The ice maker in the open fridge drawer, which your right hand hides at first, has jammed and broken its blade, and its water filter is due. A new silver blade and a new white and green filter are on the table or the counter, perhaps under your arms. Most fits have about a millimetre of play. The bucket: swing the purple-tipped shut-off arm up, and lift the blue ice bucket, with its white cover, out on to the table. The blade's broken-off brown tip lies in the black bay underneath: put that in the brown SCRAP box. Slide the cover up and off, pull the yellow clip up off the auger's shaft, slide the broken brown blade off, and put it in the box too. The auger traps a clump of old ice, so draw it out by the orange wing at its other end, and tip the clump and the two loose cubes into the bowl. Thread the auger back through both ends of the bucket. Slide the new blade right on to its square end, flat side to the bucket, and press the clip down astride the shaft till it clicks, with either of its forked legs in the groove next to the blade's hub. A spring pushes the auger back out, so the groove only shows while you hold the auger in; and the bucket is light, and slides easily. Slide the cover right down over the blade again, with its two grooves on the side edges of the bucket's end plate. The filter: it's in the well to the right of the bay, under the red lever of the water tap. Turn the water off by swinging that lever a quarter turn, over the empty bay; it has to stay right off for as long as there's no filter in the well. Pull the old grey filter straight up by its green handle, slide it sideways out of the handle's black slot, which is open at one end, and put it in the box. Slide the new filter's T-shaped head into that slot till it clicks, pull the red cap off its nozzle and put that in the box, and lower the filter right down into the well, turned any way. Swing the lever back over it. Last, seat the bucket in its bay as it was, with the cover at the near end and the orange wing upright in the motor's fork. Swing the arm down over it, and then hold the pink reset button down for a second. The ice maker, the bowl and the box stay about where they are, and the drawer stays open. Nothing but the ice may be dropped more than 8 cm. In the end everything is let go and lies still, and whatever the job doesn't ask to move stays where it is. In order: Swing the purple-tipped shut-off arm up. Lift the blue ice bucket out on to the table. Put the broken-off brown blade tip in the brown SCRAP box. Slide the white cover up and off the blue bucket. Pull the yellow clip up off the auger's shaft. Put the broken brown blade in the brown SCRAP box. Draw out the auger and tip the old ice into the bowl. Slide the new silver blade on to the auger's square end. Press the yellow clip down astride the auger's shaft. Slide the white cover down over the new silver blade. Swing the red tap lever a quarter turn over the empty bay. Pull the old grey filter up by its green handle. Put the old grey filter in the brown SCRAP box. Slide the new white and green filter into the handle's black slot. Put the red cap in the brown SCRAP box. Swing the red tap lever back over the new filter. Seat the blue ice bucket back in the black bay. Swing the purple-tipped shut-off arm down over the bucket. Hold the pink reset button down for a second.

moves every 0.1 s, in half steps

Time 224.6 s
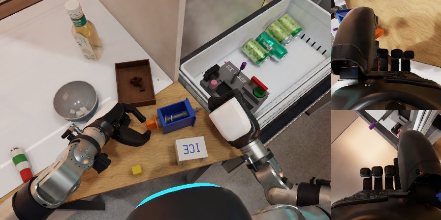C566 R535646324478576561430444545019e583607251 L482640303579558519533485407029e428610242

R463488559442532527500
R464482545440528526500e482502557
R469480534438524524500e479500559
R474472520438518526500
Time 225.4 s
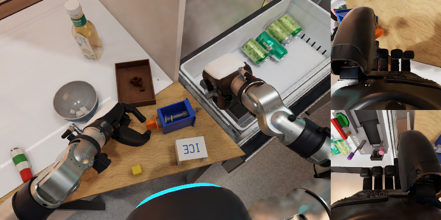C566 R529644330462592493460490591019e577603269 L482640303579558519533485407029e428610242

R512446484440502533500
R518444478441500537500
R521442474443498540500
R512456484466498529500
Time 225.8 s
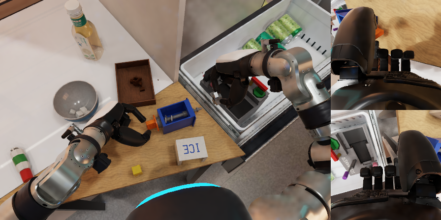C566 R533639324445574462461518590019e574600273 L482640303579558519533485407029e428610242

R505468497488498516500
R499476504503498505500
R496476509507500504500
R493476511509500504500
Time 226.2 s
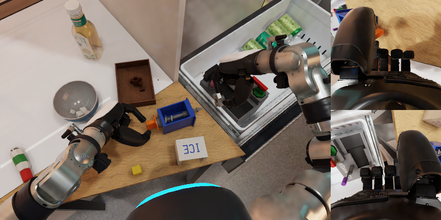C566 R534638323443571457460521589019e574600274 L482640303579558519533485407029e428610242

R493476513509500504500
R495480511507500504500
R498488508
R499494504
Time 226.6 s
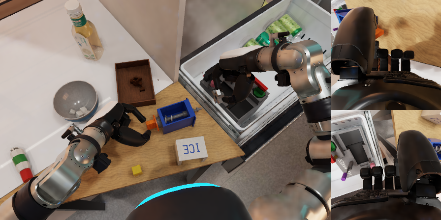C566 R533636324442571460459518590019e574600275 L482640303579558519533485407029e428610242

hold
hold
hold
R500526500497500497500 L495478497
R498552500491500494500 L491456496
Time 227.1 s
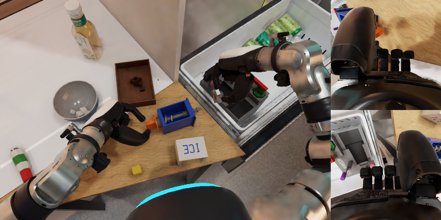C566 R532637325442570459459518589019e573601275 L481638304579558519533486407029e428609242

R500574500488500491500 L495454495508522510511
R502582499486500488500 L503464495516542518511
R505556497492500492500 L508478500526560527516
R507530498495502495500 L516484502530568528513
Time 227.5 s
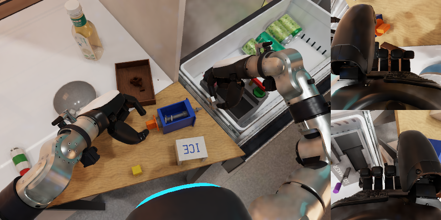C566 R532647325445570455460524588019e571604276 L482630303576565506510498400042e426602241

R505512497 L519490498534572531516
R505508497 L517492496536574531512
R505508497 L516496494536572531516
R503508497 L519498490536572531513
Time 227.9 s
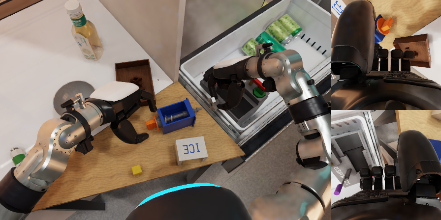C566 R532648324445570455460525588019e571604276 L485629303562578491466517408057e427601243

R502506499 L519502490536572531510
L518504492536572529506
L515508498538570530505
L514510503538568530500
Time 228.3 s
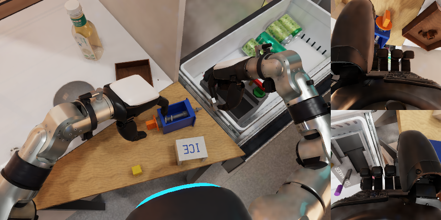C566 R532648324445571455461525588019e571604276 L489630302541590488427525436062e430602250

L512510511536564528500
L515512516533562527500
L505508512520538517500
L501504502507518506500
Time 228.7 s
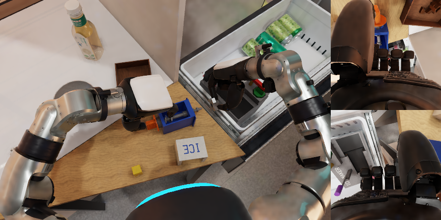C566 R533648324445571455461525588019e571604276 L490632304523597494408520467062e435602259

L500496498
L507492498
L511490497
L511488497499502494500
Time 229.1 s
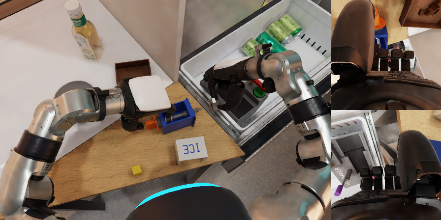C566 R533648324445571455461525588019e571604276 L489633305523597494408520467062e435602259

L509490498
L509492498
L504494499
L502496500
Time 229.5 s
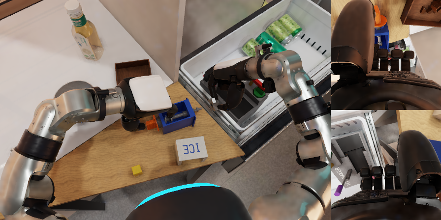C566 R533648324445571455461525588019e571604276 L490632304525597493408521468062e436602259

hold
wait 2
R492500498 L498514510
R487500495 L495530521
R489500495 L491542520
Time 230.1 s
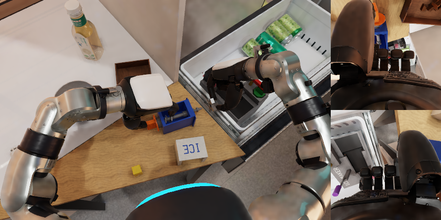C566 R531648324445571455461525588019e571605276 L491633306527596494408523468062e437603260

R494500499 L489548512
L491536502
L496520499
L496512499501498502479
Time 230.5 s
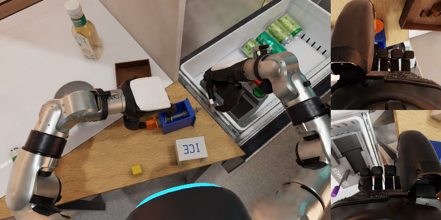C566 R531649324445570455461526588019e571605276 L490638307526596494408523468061e437605260

L496514499500498502479
L496514499500500502466
L498512500500500502478
L497512497500500502489
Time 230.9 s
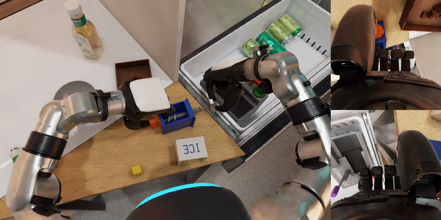C566 R531649324445570455461526588019e571605276 L490639307526596494408523468037e437606260

L498512500500500502489
L498512500500500502489
L497512497
L497510497
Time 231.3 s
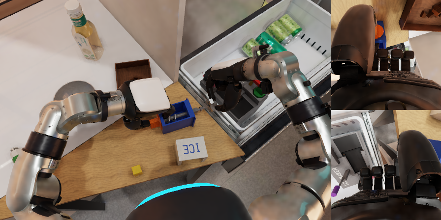C566 R531648324445570455461525588019e571605276 L490639307526596495408523468038e437606259

L497510497
L497510497
L497510497
L497510497
L497510497
R495500497 L497510497
R489500493498502500500 L497510497
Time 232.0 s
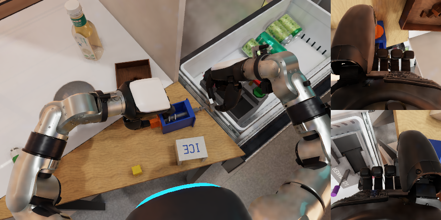C566 R530648324445570455461525588019e571605276 L490639307526596495408524468038e437606259

R486500490 L497510497
R486502490 L497510497
R490502491 L497510497
R490502491 L497510497
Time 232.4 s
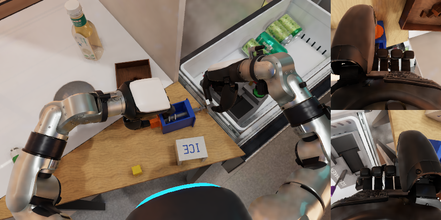C566 R528648323444570455461526589019e571605276 L490639307526596495408524468038e437606259

R487502493 L497510497
R487504493 L497510497
R487504493 L497510497
R485502492 L497510497
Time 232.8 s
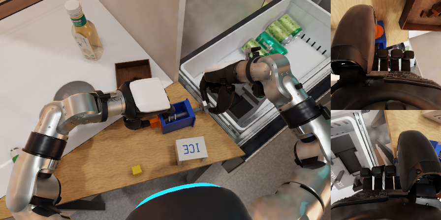C566 R526648322444570455461526588019e571605276 L490639307526596495408524468038e437606259

R487502495 L497510497
R485500494 L497510497
R483502492 L497510497
R482502491 L497510497
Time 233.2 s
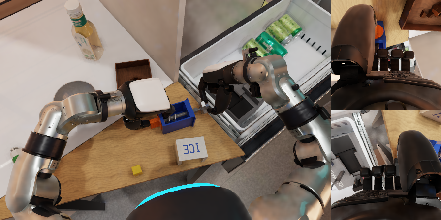C566 R525648322445571456464526589019e571605277 L490639307526596495408523468038e437606259

R500500500500500500500 L497510497
L499510498
L499510498
L497510497
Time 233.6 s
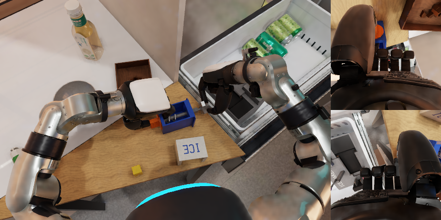C566 R525648322445571456463526589019e571605277 L490639307526596495408523468038e437606259

L497510497
L497510497
R495500497 L497510497
R493500494500498500500 L497510497
R489500493 L497510497
R485500492 L497510497
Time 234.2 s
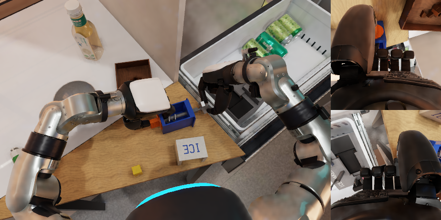C566 R525648321445571457464527589019e571605277 L490639307526596495408523468038e437606259

R482500491 L497510497
R477500492 L497510497
R473502491 L499510498
R477502492 L499510498
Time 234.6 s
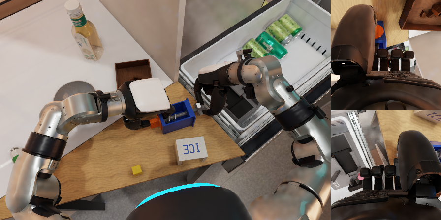C566 R521648320445571456462526589019e570606277 L490639307526596495408524468038e437606259

R489502495 L497510497
R489502495 L497510497
R489502495 L497510497
R487502495 L497510497
